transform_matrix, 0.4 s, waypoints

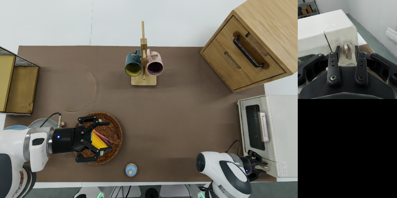R 264 -518 147, -16 -95 -26, -96 20 -17, 36. L 431 145 303, 5 -90 -42, -89 -23 38, 87. Camera 486 14 758, 16 -1 -99, -1 -100 1
right matrix: -0.215 -0.964 -0.156 0.264 -0.223 0.204 -0.953 -0.518 0.951 -0.170 -0.258 0.147; gripper: 0.036
left matrix: 0.444 -0.894 0.051 0.431 -0.358 -0.230 -0.905 0.145 0.821 0.384 -0.423 0.303; gripper: 0.087

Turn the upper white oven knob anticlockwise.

right matrix: -0.232 -0.961 -0.151 0.264 -0.217 0.203 -0.955 -0.517 0.948 -0.189 -0.256 0.144; gripper: 0.000
left matrix: 0.444 -0.895 0.048 0.431 -0.357 -0.226 -0.906 0.145 0.822 0.385 -0.420 0.304
